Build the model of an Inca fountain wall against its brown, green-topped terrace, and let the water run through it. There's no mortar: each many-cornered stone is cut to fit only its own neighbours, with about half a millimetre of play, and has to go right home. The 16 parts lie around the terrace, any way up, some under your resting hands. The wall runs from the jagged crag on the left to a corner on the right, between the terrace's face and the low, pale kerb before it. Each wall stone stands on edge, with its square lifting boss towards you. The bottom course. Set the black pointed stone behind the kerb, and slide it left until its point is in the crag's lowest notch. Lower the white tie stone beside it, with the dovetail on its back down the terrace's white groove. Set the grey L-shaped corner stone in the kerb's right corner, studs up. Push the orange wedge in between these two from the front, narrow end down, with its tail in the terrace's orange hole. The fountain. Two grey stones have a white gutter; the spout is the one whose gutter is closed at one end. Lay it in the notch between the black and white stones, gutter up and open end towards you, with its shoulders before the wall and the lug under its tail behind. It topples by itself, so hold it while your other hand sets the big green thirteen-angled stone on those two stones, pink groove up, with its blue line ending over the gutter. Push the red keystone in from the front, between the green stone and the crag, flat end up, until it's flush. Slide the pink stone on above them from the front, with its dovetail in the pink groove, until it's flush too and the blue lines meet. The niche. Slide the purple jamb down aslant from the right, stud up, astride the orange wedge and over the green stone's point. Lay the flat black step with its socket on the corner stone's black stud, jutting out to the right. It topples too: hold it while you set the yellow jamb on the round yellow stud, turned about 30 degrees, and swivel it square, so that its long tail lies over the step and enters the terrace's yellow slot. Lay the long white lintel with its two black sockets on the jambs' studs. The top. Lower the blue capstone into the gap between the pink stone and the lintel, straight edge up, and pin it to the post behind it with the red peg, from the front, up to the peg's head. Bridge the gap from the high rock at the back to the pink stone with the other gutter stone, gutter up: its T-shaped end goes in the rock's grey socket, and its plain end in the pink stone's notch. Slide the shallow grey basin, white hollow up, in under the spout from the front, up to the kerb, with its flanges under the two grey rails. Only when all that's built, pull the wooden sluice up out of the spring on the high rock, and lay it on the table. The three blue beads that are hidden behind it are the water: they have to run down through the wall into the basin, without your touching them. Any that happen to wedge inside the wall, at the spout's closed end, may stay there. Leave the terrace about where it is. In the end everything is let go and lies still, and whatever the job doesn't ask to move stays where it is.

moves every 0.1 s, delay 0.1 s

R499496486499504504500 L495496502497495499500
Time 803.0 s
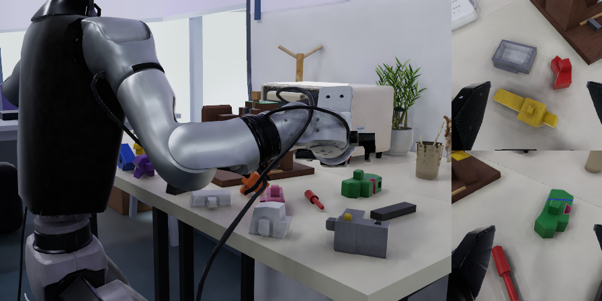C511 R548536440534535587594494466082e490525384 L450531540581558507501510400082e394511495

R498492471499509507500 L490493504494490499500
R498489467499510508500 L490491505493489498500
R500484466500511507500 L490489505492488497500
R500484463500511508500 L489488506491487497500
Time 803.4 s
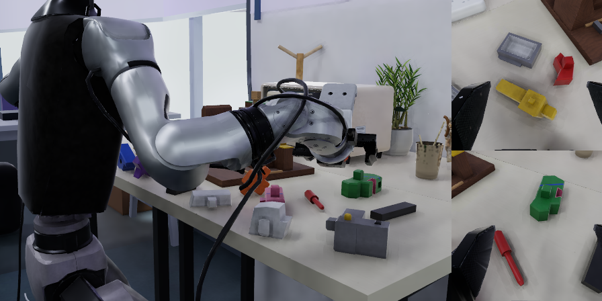C511 R547535432538539584591500459082e487523379 L447530541580559511512504401082e393510495

R499486465500511508500 L490489505492489498500
R499486465500511508500 L490490505492489498500
R498485463499512508500 L488491506492488498500
R499487465499511508500 L489493505493488498500
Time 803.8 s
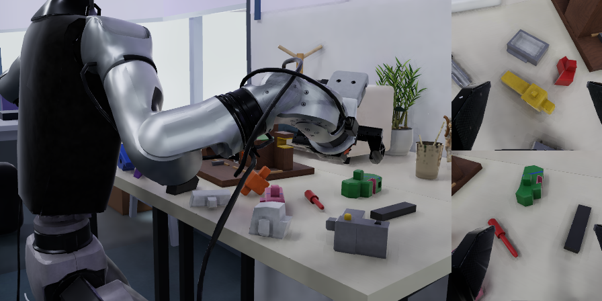C511 R547531420545544578584508447082e485520374 L443527543579559517525494403082e392509494

R498489464499511508500 L489494505492488498500
R498492460499511509500 L488496505491487498500
R498494464499510508500 L488498505492488498500
R499493463500511508500 L488498506492488498500
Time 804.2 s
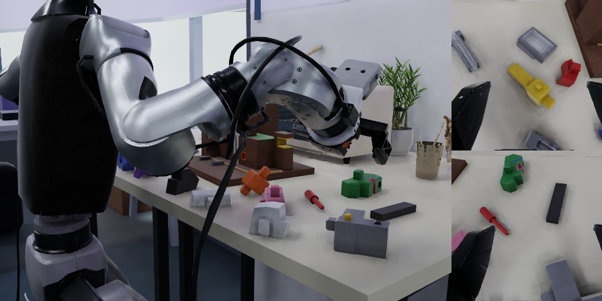C511 R545528406550552570575516435082e482515370 L438526545577559524541483410082e391508494

R499494464500511508500 L488498505492488498500
R499494464499511508500 L488499505492488499500
R499495477500508505500 L493499503495493499500
R499496481500506504500 L496499501497496499500
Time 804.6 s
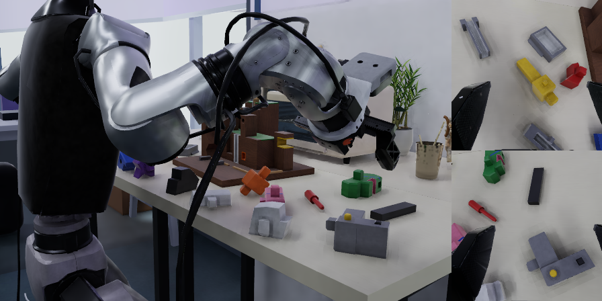C511 R545527396552556564566521428082e481512367 L435526547575560528550477417082e391507494

R499496482500506504500
R499497480499506505500
R499497483499505504500
R500498485499504503500
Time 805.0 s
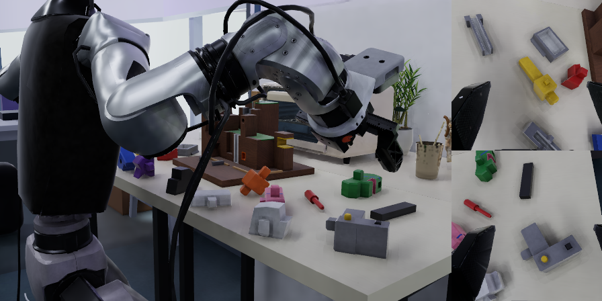C511 R544526391553558562561524425082e480510366 L434526547574560529552475418082e391507494

R500498487499504502500
R500498487499504502500
R499498487499504502500
R500498487499504502500
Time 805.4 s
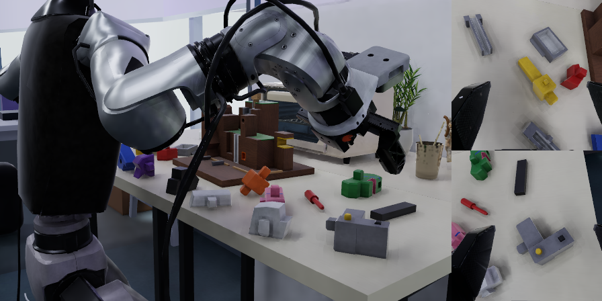C511 R544526388553560560558525423082e480509365 L434525547574560529552475419082e391507494

R500498490499503502500
R500498493
R500499495
R500499496
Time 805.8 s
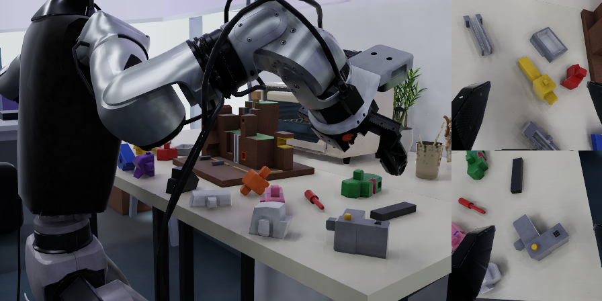C511 R544526386554561559556526422082e480508365 L434525547574560529552475419082e391507494

R500499496
R500499496
R501499497
R501499498
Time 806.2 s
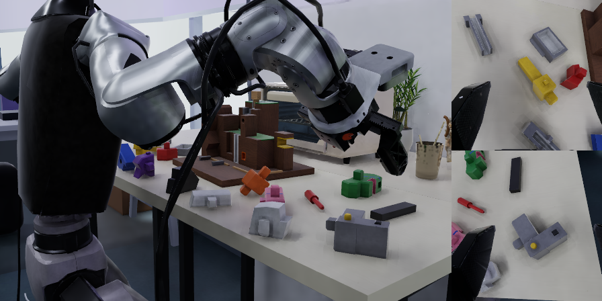C511 R544525386554561558556526421082e480507365 L434525547574560529552475419082e391507494

hold
hold
hold
R493493512501494498500 L509493489501507499500
R485486523503487497500 L517486478502513497500
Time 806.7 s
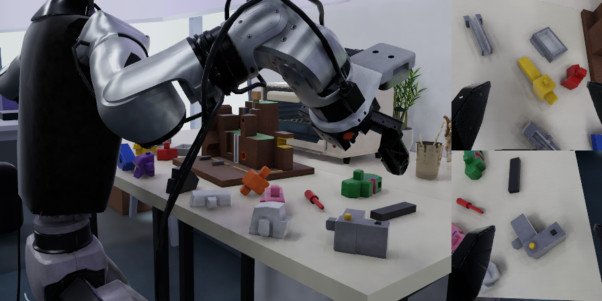C511 R544525385554561558556526421082e480507365 L435525547575560529552475418082e391507494

R486486523503488497500 L516487479502513497500
R484485525504486497500 L517485478502514496500
R482483528504485497500 L519483475501515496500
R485486523503487497500 L516485479502513496500
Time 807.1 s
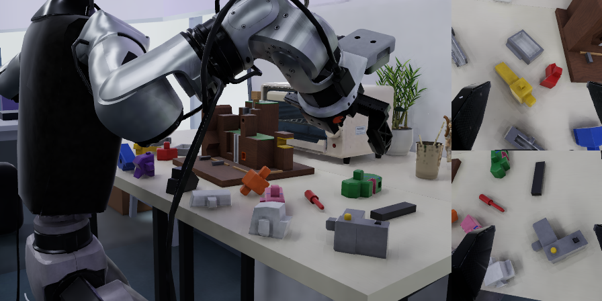C511 R539520393547558567567525431082e479507364 L440521539580557518538475411082e390507494

R484485525503486497500 L517485477502514496500
R482483528503484497500 L518484474501515496500
R485486524503487498500 L515486479501512497500
R484485525504487497500 L517485477501513496500
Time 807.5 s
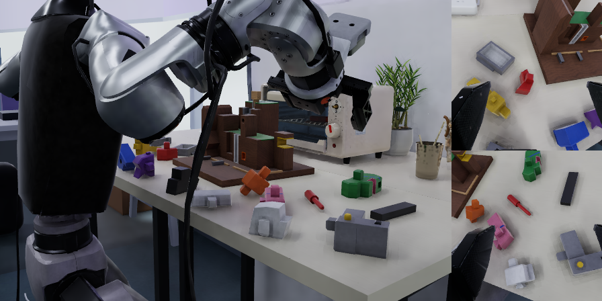C511 R534515402537554575579524444082e480506364 L446515531584554505521476405082e391506494

R482484527504485497500 L519483475501515495500
R485486523503487498500 L516486479501513496500
R484488525503486498500 L516488477501514496500
R481489528504484498500 L518489473501516496500
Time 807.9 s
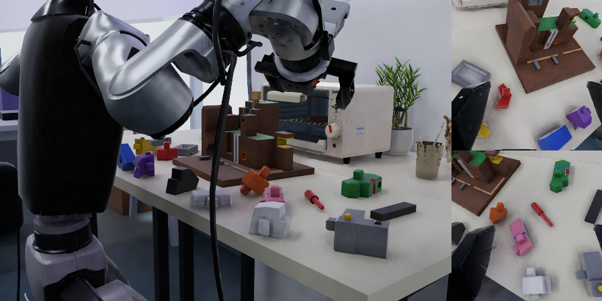C511 R529509410526550583588522458082e482505365 L452510523587549492504478403082e392505496

R476488535504480497500 L523487466502519495500
R475488536504479497500 L524487465502520495500
R476489534504480498500 L522488467501519496500
R480492529503483499500 L519490472501516497500
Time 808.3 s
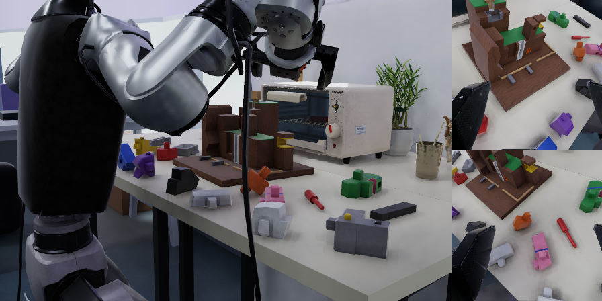C511 R522504421511545589596519479082e485504367 L459505513586545476482481403082e395504499

R483494523502486499500 L516493478500513497500
R489497514501492500500 L510496486500508498500
R491498512501493500500 L508497489500507499500
R493498511502494500500 L507497490500506498500
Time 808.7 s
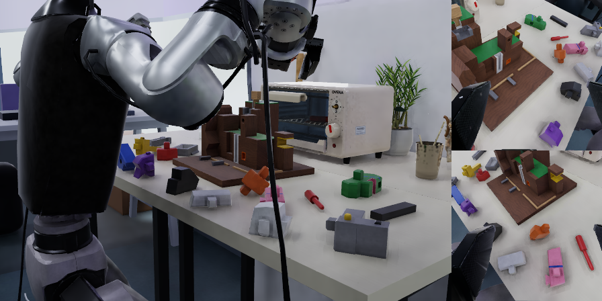C511 R517502428499543590598517493082e489503369 L464502506583543464468483407082e398503501

R492497512502493500500 L508496490500506498500
R493497510502494500500 L507497492499505498500e502495502
R494498509501495501500 L506497493499505499500
R495498508501496501500 L505496494499505498500
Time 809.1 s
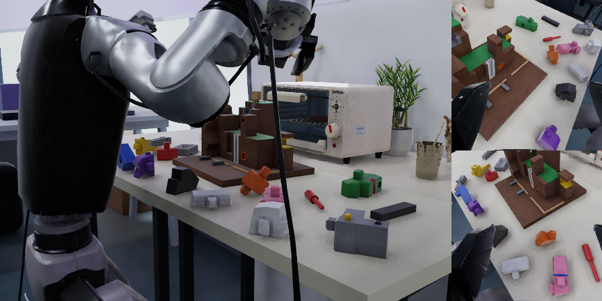C511 R515500431493542590599516500082e491503370 L467501502580543459461485409082e399502502

R495498508501496500500 L506496495500504498500
R495498508501495500500 L506496495500503498500
R496498506501496500500 L504497497
R498499504 L502498499
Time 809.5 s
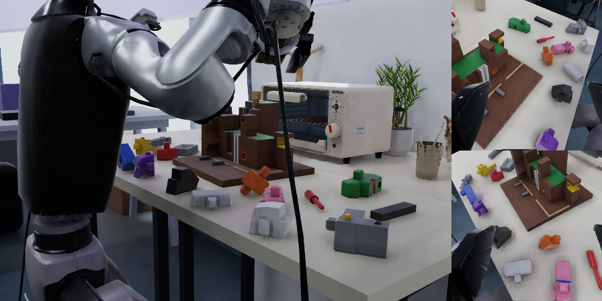C511 R514500434489542590599515505082e492502370 L468500500579542455457486411082e400501503

R499500502
hold
hold
hold
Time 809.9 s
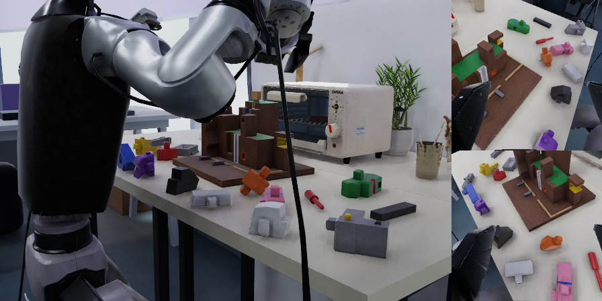C511 R513500434488542590599515506082e492502370 L468500500579542454456486411082e400501503

hold
hold
hold
hold
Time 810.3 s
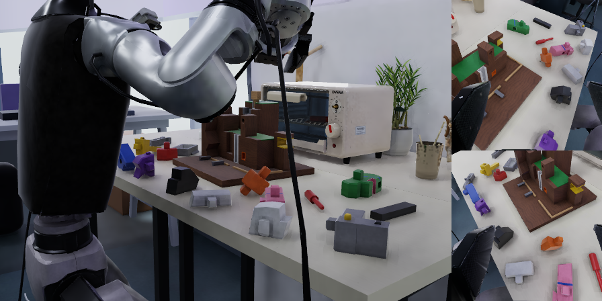C511 R513500435487542590599515507082e492502370 L469500500579541454456486411082e400501503

R507506492499504501500 L499512491502503501500
R514513484498509502500 L498525482505506502500
R519515479498511501500 L497532478507507502500
R520516479498512500500 L499535478508507503460
R521520479497513500500 L500536479508506503460
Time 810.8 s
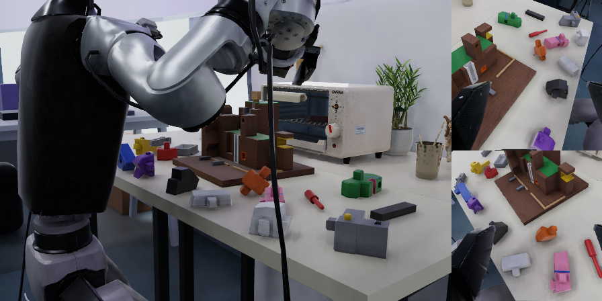C511 R517504430494543590598519498082e489504369 L468507495575544451451488414076e398505501

R521522479497514501500 L500536478507506503462
R522524478497514500500 L500537478507506502481
R523526478497514500500 L501537478507506502492
R523527478496514501500 L502536478507506502500
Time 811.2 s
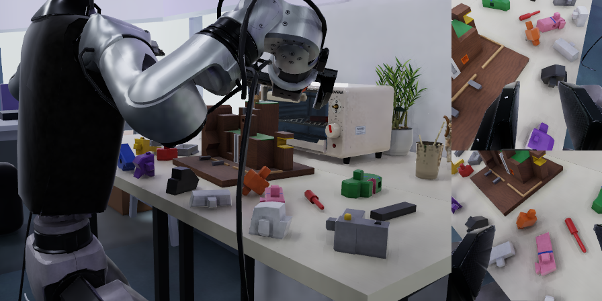C511 R524513422507546589596521481082e485508367 L468519487571549449445492417032e396510498

R522529479496513501500 L502537477507506503500
R520530479495513502500 L501537477507507503500
R518528481496513502500 L501535478507507503500
R512519487496509501500 L500525484505505502500
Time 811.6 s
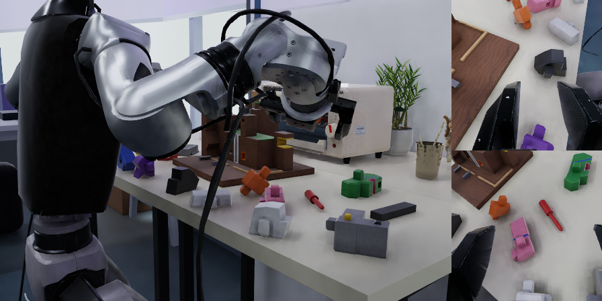C511 R532524415521550584590523464082e481511367 L469533479565556448439497421031e396513496

R509516490497506501500 L501520486504504501500e499498500
R508515491497505500500 L501517488503503500500e500498501
R507515491498505500500 L501518487502503501500
R506513493498504500500 L501515489
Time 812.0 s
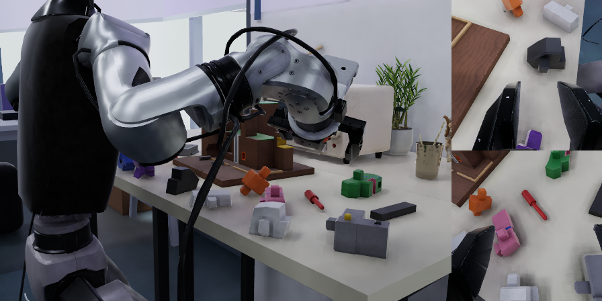C511 R534528412526551582588523458082e481513367 L469538476563558448437499422031e396513496

R505510494498503501500 L501513491501502500500
R504509495 L500510492
R503507495499502500500 L501509493502502500500
R503506496 L501508493e502499503
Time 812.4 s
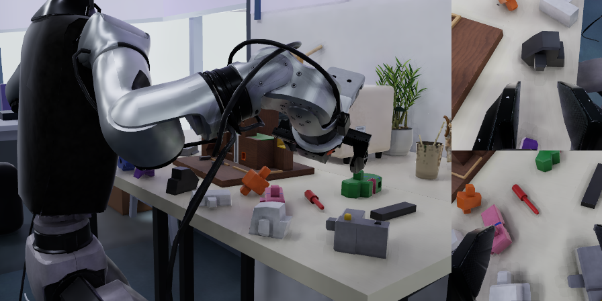C511 R536532410528553580586523454082e480514368 L470542474562559448436499423031e397514496

R503506496499502500500 L501508493e502498503
R503506496 L499507493501502500500
R501504497 L500503494
R500502499 L499502497
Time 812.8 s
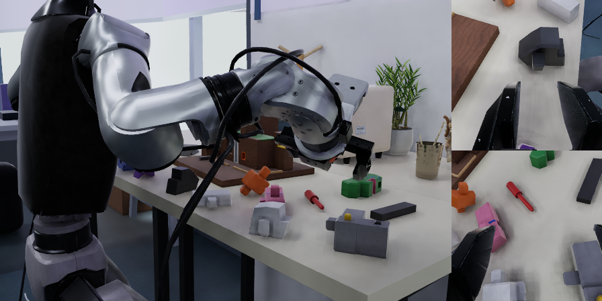C511 R537534409530553579585524452082e480514368 L470545472561560448435500424031e397514496

L500501498
L499500498
L499500497
L499500497
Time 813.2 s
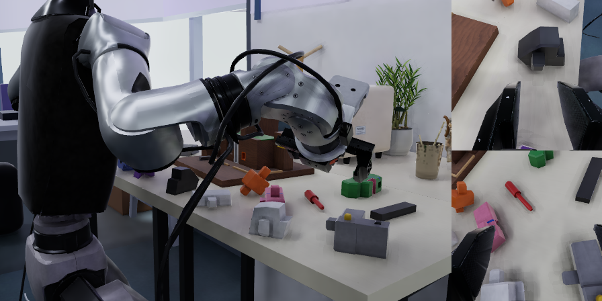C511 R537534409530553579585524452082e480515368 L470545472561560448435500424031e398514496

L499500498
hold
hold
hold
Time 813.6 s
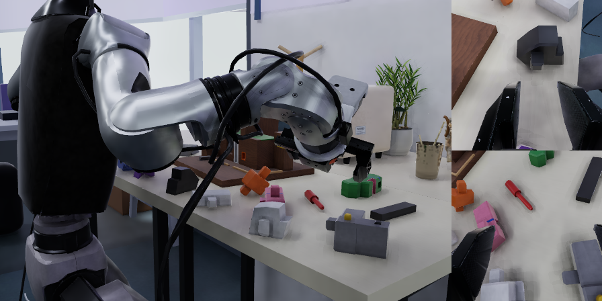C511 R537534409530553579585523453082e480515368 L470545472561560448434501424031e398514496

hold
L506506494
L510511490500501501500
L510513490
L507515493500500503500
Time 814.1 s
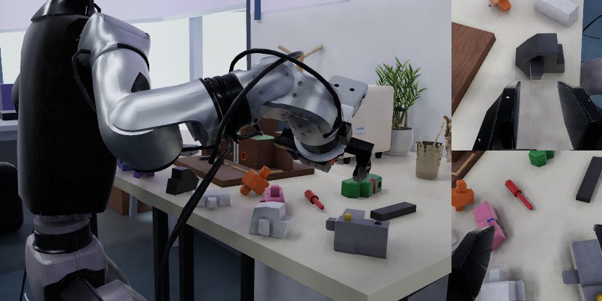C511 R537534409530553579585523452082e480515368 L473546469561559447433502425031e400516497

L506513494
L506511495
L505509496
L504506498
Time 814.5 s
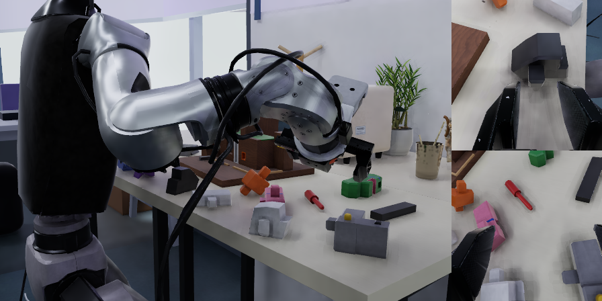C511 R537534409530553579585523452082e480515368 L475550467560560447433500426031e403519497

L503505498
L504506498
L505506497
L504506498
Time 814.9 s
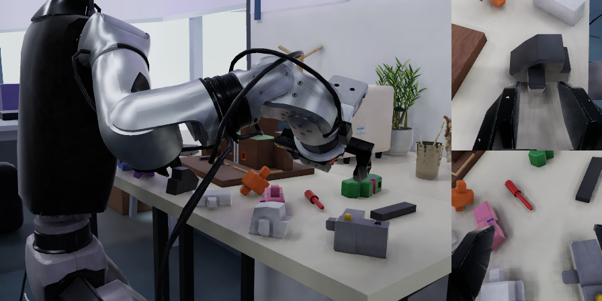C511 R537534409530553579585523452082e480515368 L476551466560560447433500426031e405521496

L503504499
L502503500e504498504
Le503497504
hold
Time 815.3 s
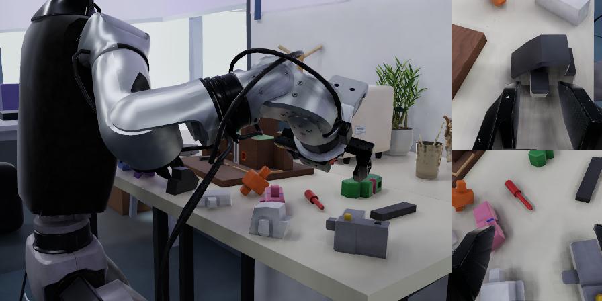C511 R537534409530553579585523452082e480515368 L477553466560561448434501425031e406522497

L500499498
hold
hold
L500499500500501500475
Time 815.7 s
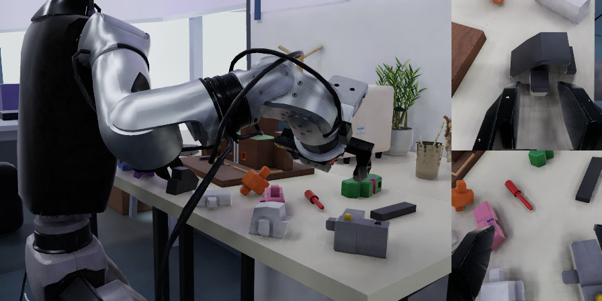C511 R537534409530553579585523452082e480515368 L477553465560561448433501425031e406521497

L500500500500501500475
L500500500500500500487
L500500500500500500493
L500500500500500500493
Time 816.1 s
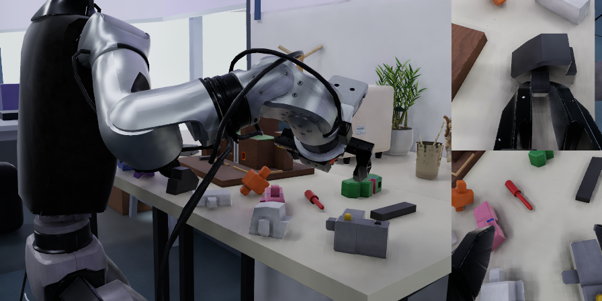C511 R537534409530553579585523452082e480515368 L477553465559561447433501426014e406521497

L500500500500500501493
hold
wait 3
L500494500
L500488500
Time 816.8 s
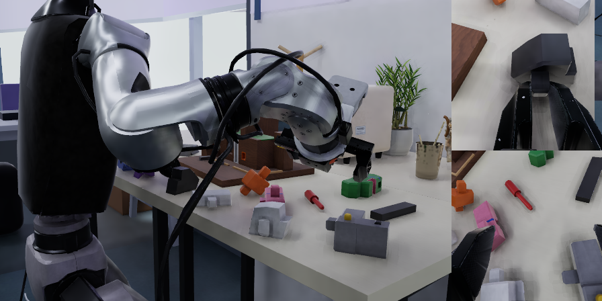C511 R537534409530553579585523452082e480515368 L477553465559561447433500426014e407521498

L503484509500495499490
L507483519500490498490
L508487524500483498490
L508490524501480499490
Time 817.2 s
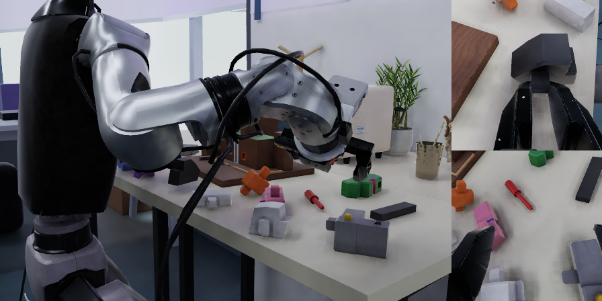C511 R537534409530553579585523452082e480515368 L478549469563561452439500421014e406521498

L508492524501478499490
L508493526501478499490
L508494528500478499490
L508495529500478499490e503506496
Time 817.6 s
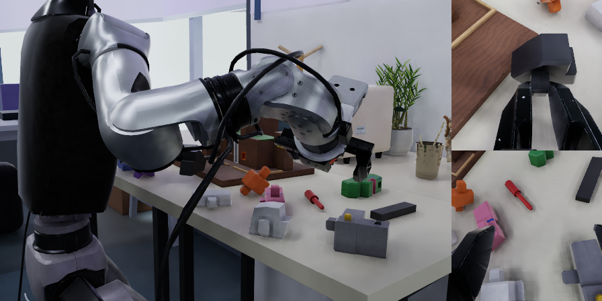C511 R537534409530553579585523452082e480515368 L481546476573561469461500408014e405523495

L508495530501478499490e506507497
L508495530501478499490
L509495531500477499490
L509495531500478500490
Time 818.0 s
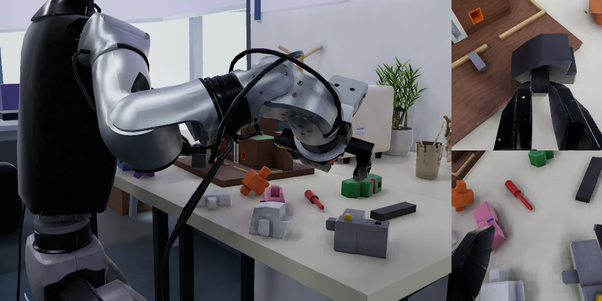C511 R537534409530553579585523452082e480515368 L484545486579560489486500401014e408526493

L508497531500478500490
L506499532501477501490e519509497
L505500530500477501490e518508497
L507499528500478501490
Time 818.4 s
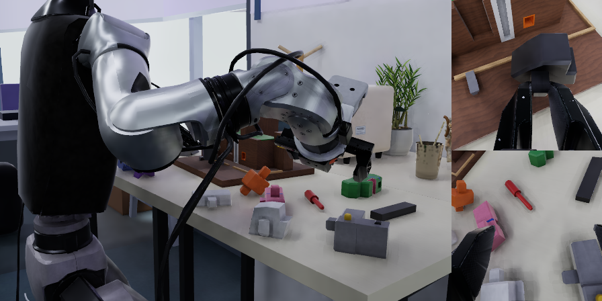C511 R537534409530553579585523452082e480515368 L487543496579560511513501401014e415532489

L507499525499478500490
L505500523500480501490
L502501517500486501490e511502498
L503501514501491501490e502497506
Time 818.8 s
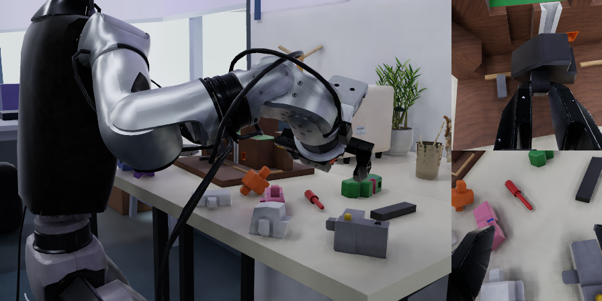C511 R537534409530553579585523452082e480515368 L489543504574560529536500407014e423535486

L505501510500494500490
L507501506499495499490
L506500508500496499490
L506499508500496499490e498494510
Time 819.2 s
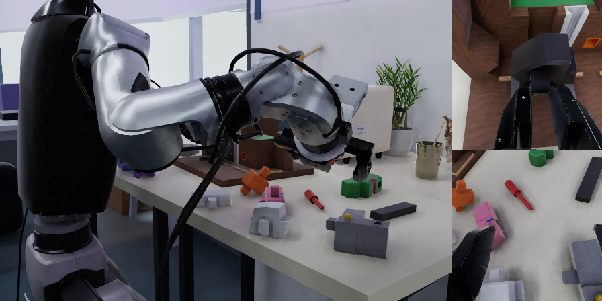C511 R537534409530553579585523452082e480515368 L490544507571561535544500410014e424534488

L506499510500495499490e497493511
L506499507500496498490
L506499502499498498490
L503498503
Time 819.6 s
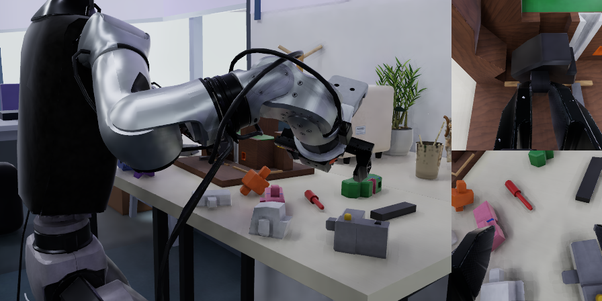C511 R537534409530553579585523452082e480515368 L491544510570561538547501412014e423533490

L502498502
L502497502
L502498502
L502498501
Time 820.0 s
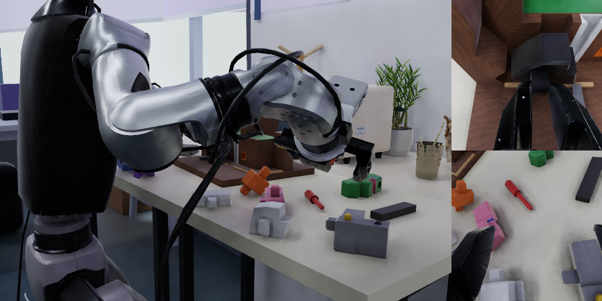C511 R537534409530553579585523452082e480515368 L491544510570561539548501412014e423533490

L502498501
L501498502
hold
hold
